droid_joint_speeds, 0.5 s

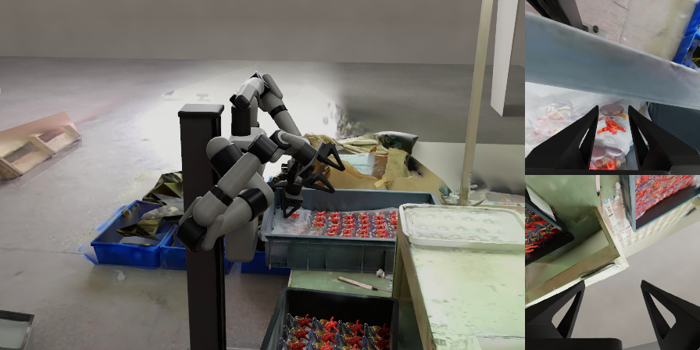R joints 46 70 126 -141 26 -41 -86, 324 -253 370, 78 1 -62, 30 87 39, 89. L joints -90 83 -118 -131 -35 -29 -64, 157 226 58, -29 14 -95, -24 95 21, 45. Torso joints 520. Base. Camera 288 -1860 963, -10 93 -34, 99 10 0

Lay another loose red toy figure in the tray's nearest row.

[0.00, 0.00, 0.00, 0.00, 0.00, 0.00, 0.00, 0.01, 0.04, -0.02, -0.02, 0.01, -0.05, 0.04, 0.05, 0.56, 0.000, 0.000, 0.000, 0.000]
